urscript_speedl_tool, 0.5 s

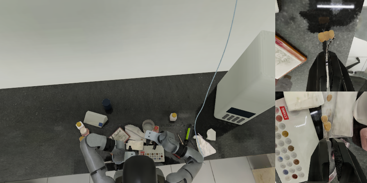R 97 1041 225, -36 93 9, 28 1 96, 7. L -99 1046 122, -10 99 -2, 10 -1 -99, 2. Camera 1084, 1 88 48, 100 -1 0

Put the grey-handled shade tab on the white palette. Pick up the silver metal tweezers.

speedl(in_tool([-0.004, -0.004, -0.001, 0.00, 0.00, 0.00]), a=5) # right
rq_move(255) # right
speedl(in_tool([0.009, -0.003, -0.010, -0.01, 0.11, 0.02]), a=5) # left
rq_move(255) # left
